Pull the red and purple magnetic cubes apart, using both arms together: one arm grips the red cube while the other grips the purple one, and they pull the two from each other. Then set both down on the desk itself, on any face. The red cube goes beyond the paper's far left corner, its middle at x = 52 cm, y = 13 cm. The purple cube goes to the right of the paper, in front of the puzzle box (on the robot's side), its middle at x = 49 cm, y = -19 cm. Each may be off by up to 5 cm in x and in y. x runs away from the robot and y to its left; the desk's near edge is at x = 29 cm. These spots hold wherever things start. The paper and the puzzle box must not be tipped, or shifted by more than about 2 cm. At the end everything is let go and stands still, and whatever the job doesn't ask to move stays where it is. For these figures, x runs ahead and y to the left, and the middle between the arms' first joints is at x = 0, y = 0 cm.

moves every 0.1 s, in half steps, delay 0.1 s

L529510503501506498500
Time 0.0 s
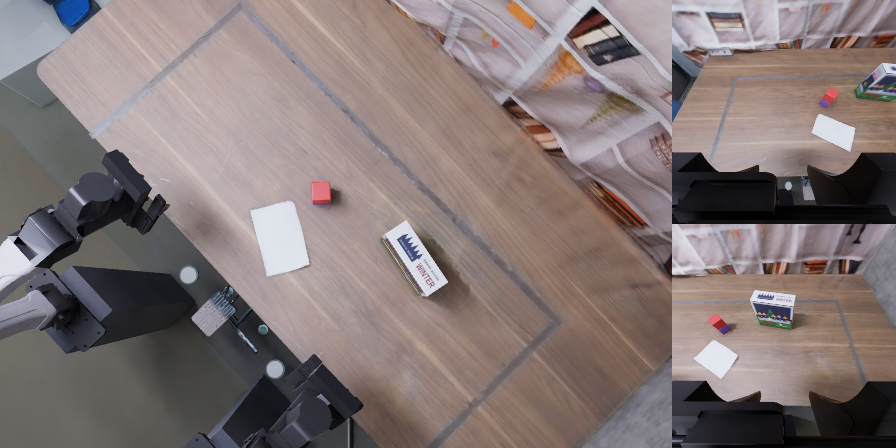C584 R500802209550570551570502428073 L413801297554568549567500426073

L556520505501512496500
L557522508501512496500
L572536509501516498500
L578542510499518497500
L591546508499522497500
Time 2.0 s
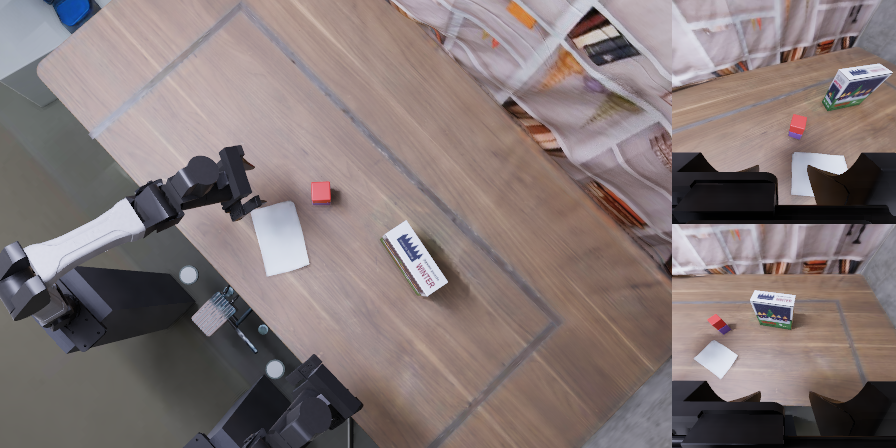C584 R500802209551570551570502428073 L462820303578557526532499405073

L576546494500532494500
L566550490500530496500
L545546484498524499500
L539540483500522500500
L536534486500520500500
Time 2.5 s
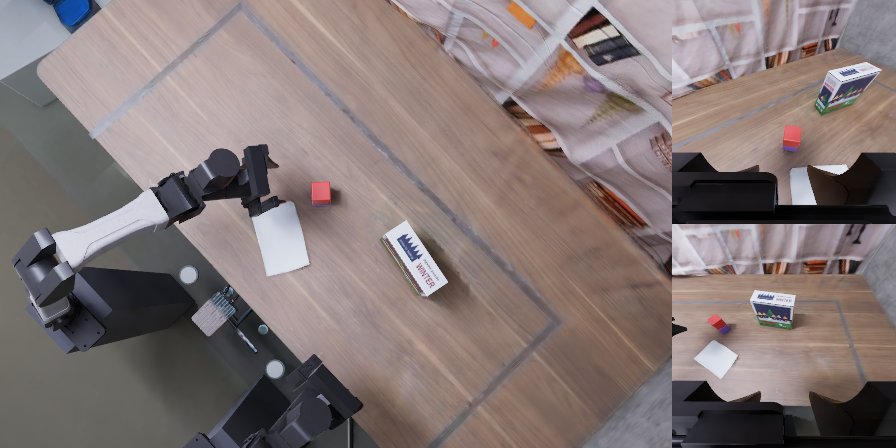C584 R500802209551570551570502428073 L473824304583553515519499402073

L537536489500518500500
L531542487497518501500
L527546487497516503500
L523546485497516503500
L525544486497516503500
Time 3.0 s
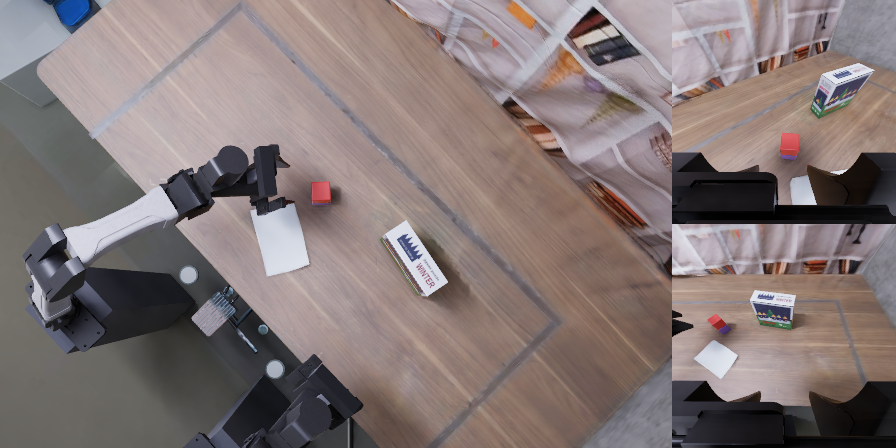C584 R500802209551570551570502428073 L478825305585551511512500401073

L523542485497516501500
L519540486497512503500
L512540485496510505500
L510536487496508505500
L508536486496508505500
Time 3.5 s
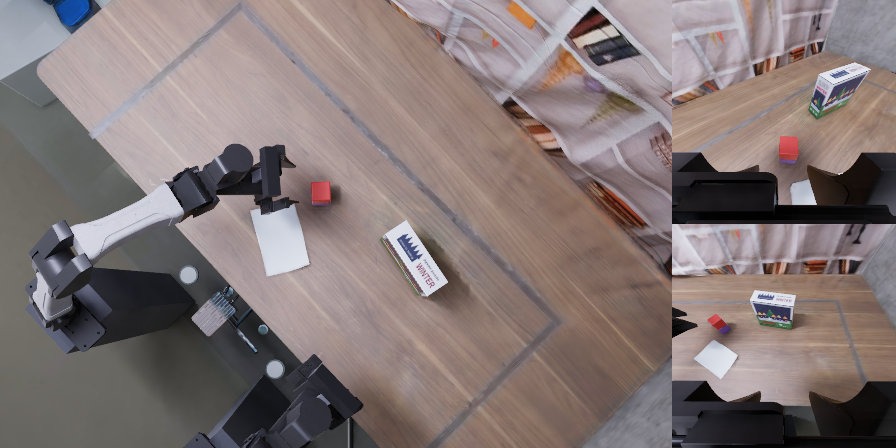C584 R500802209551570551570502428073 L480825305586550508509501400073

L506538485496508505500
L506540485496508505500
L505536487496506505500
L504526491496504505500
L500510496
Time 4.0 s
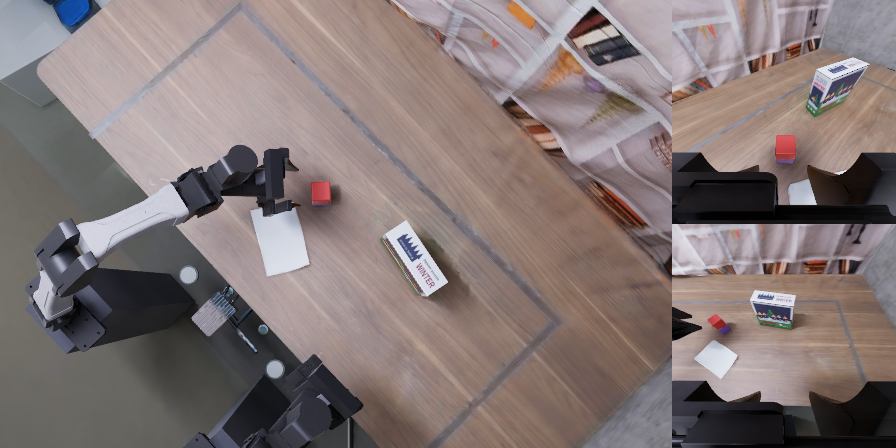C584 R500802209551570551570502428073 L481830303586552504506499400073

hold
L499496502
L499496502
L499496502
hold
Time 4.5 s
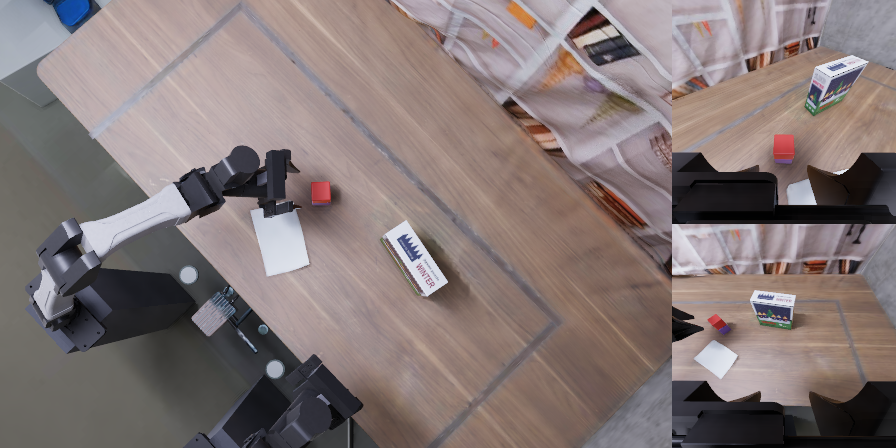C584 R500802209551570551570502428073 L482830303586551504505499400073

L496502500
L496502500
L496502500
L496502500
L496502500
L496502500
L496502500
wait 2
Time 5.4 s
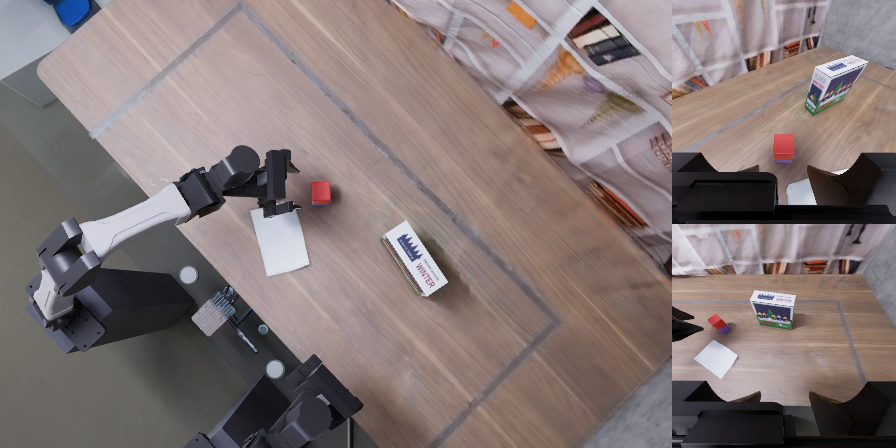C584 R500802209551570551570502428073 L481830303585552504505499400073

hold
L528508500
L558516501
L572532503
L567554494
L544574492498498506500
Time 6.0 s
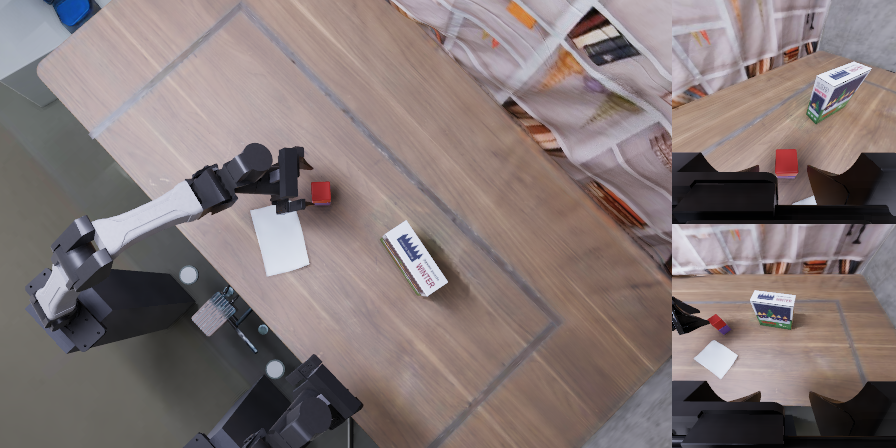C584 R500802209551570551570502428073 L490830304587549503503500400073

L532576500498494506500
L521560506499494502500
L519540512501492498500
L521512513505494493500
L521498513506494491500
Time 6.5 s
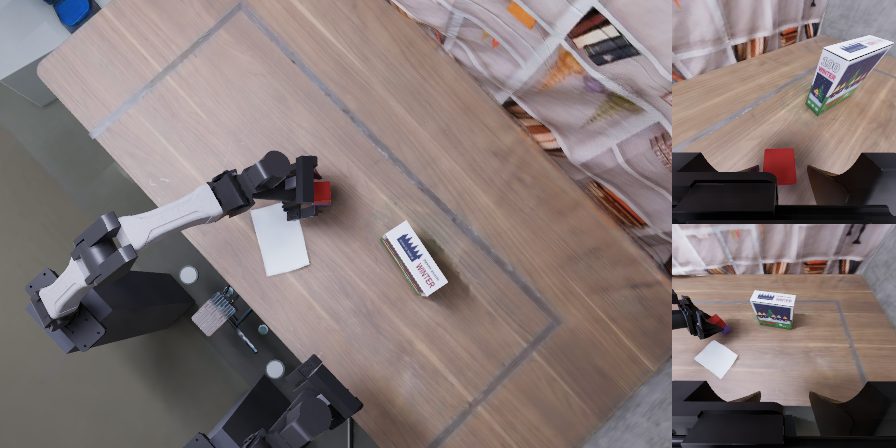C584 R500802209551570551570502428073 L493843302584555500502497400073

L520496510506494491500
L518498509505494493500
L516498509505494493500
L516500509504496495500
L513502505502496494460
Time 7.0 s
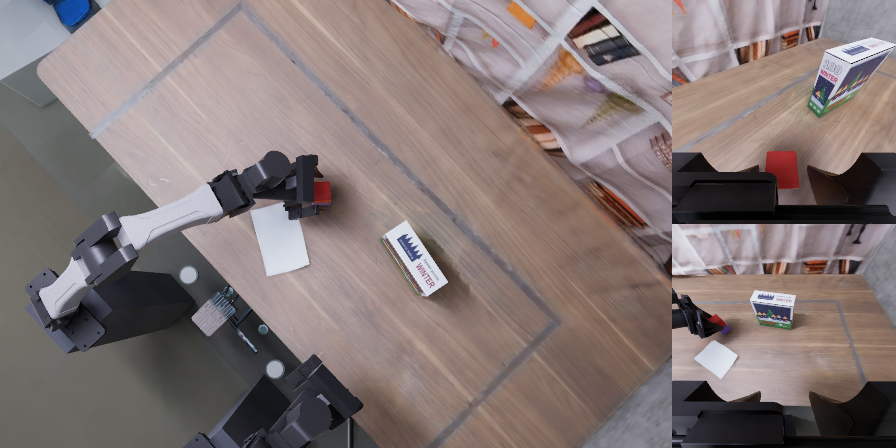C584 R500802209551570551570502428073 L494842303585553502503499400073

L509504504501498498460
L504504501501498498460
L500502500500500500461
L498504499500500500462
L498504499499500502462
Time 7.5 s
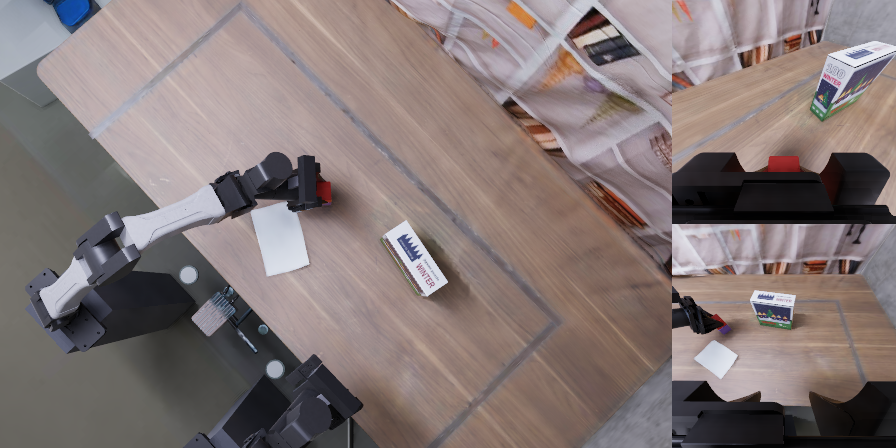C584 R500802209551570551570502428073 L495842303586551504505500400038

L498504499499500502462
L498480499
L498458499
R494516526504492500500 L493438495489500500490
R486532551508486497500 L489424489481500499490
R486538551508484497500 L484432487480500501490
R481556559507480499500 L480436481472502500490
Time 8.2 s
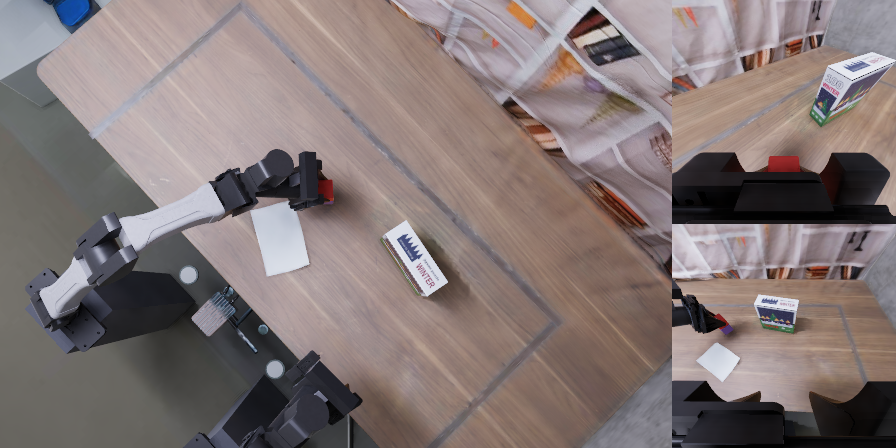C584 R499803214550566556573502432073 L497838303586551503506496400038

R485558565509480499500 L477436476468502498490
R483564580512476498500 L473432476463502496490
R484558567509478499500 L474432483469502496490
R485562565509478499500 L475432486470502494490
R485560569512476498500 L478430485469502492490
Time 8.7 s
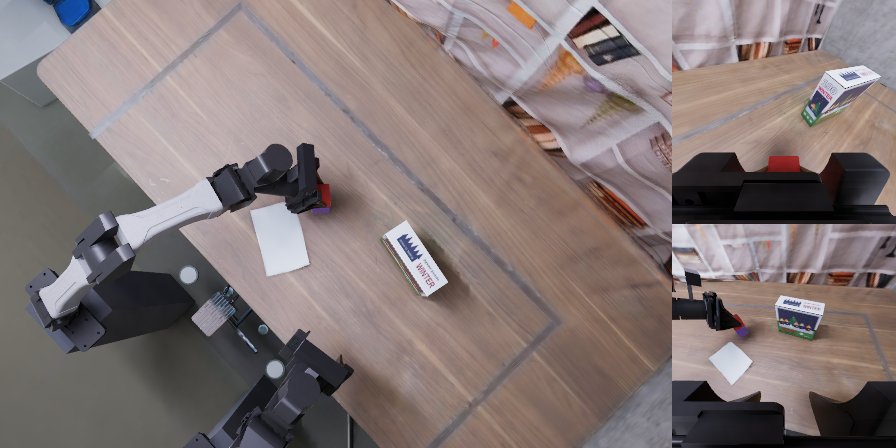C584 R496810224545562565580504440073 L495837301585553496508480402038

R481568581512470496500 L478434480465502490490
R483562564507474499500 L479436483471502491490
R480560565510472497500 L478440480469502492490
R481556570513470494500 L474444479465502490490
R477562579516466493500 L473448476461502491490
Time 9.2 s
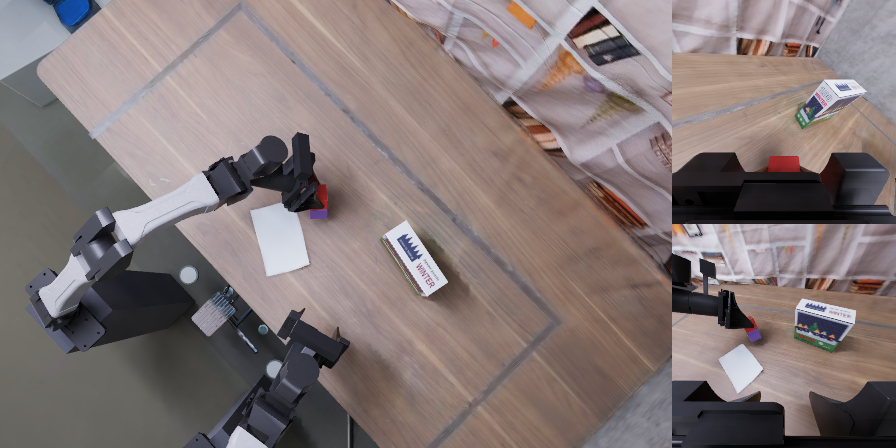C584 R494818238536554577589507454073 L493835299586550488510461409038

R474570582515462495500 L470454477459502490490
R473568584516462493500 L474452479458500487490
R475558574516464493500 L480450481463502485490
R472554575518460492500 L480452479460502486490
R472552571519460490500 L482450480459502484490
